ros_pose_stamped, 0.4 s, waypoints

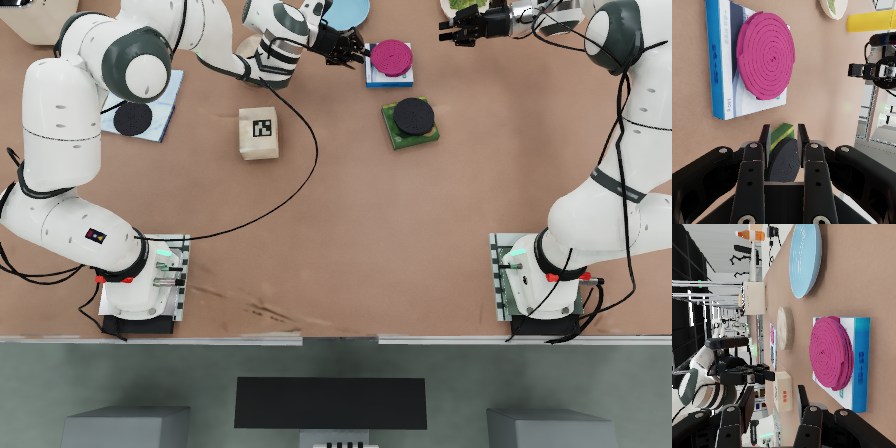R 628 -290 152, 1 97 -23, -1 -23 -97, 43. L 562 -65 135, 8 -81 -58, 5 -57 82, 28. Camera -230 13 1121, 29 0 -96, 0 -100 0
right_pose: {position: {x: 0.6280, y: -0.2905, z: 0.1524}, orientation: {x: -0.786, y: 0.006, z: -0.002, w: 0.619}}
right_gripper: {position: 0.0434}
left_pose: {position: {x: 0.5622, y: -0.0648, z: 0.1347}, orientation: {x: 0.887, y: 0.043, z: 0.025, w: 0.459}}
left_gripper: {position: 0.0278}

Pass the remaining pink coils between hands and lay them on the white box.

right_pose: {position: {x: 0.6282, y: -0.2905, z: 0.1521}, orientation: {x: -0.786, y: 0.006, z: -0.002, w: 0.619}}
right_gripper: {position: 0.0444}
left_pose: {position: {x: 0.5583, y: -0.0664, z: 0.1318}, orientation: {x: 0.886, y: 0.044, z: 0.022, w: 0.460}}
left_gripper: {position: 0.0274}
